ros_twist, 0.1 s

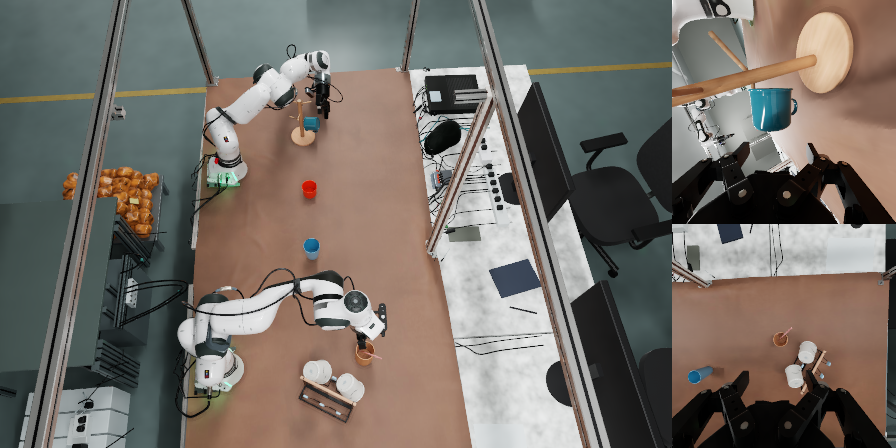R 572 -524 492, 11 2 -99, -2 -100 -2, 89. L 490 742 146, -5 -93 -37, 37 33 -87, 89. Camera 449 -1000 2271, 3 46 -89, 100 -6 0

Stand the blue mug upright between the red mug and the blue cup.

right_twist: {linear: {x: 0.000, y: 0.000, z: 0.000}, angular: {x: 0.00, y: 0.00, z: 0.00}}
right_gripper: {position: 0.089}
left_twist: {linear: {x: 0.000, y: 0.000, z: 0.000}, angular: {x: -0.01, y: -0.01, z: 0.03}}
left_gripper: {position: 0.089}
